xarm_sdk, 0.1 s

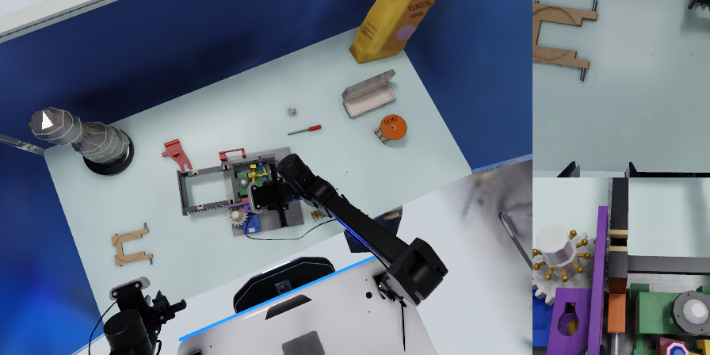R 359 -40 76, 14 71 -70, 98 -20 -1, 6. L 230 273 194, 47 -1 -89, -1 -100 0, 28. Camera 284 -35 968, 14 -6 -99, -37 -93 0
right.set_servo_cartesian([359.0, -39.7, 76.0, -178.8, -45.9, 77.4])
right.set_gripper_position(54)
left.set_servo_cartesian([229.7, 272.5, 194.3, 179.8, -27.7, -0.7])
left.set_gripper_position(270)

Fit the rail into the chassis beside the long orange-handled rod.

right.set_servo_cartesian([359.2, -40.5, 73.6, -178.8, -45.8, 77.5])
right.set_gripper_position(0)
left.set_servo_cartesian([229.6, 272.7, 194.4, 179.7, -27.7, -0.7])
left.set_gripper_position(269)
